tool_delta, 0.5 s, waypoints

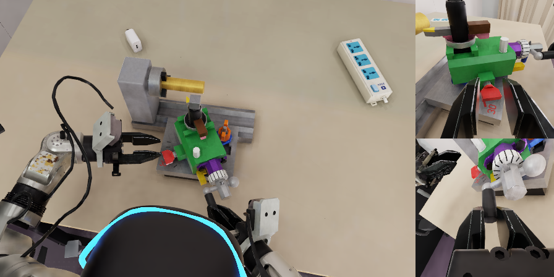R 14 610 171, -58 31 75, 72 64 29, 15. L -101 589 286, 97 21 12, 13 -3 -99, 26. Camera 710, 0 89 46, 100 0 0

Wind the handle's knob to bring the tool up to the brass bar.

R502499500500500500485 L500500500500500500501
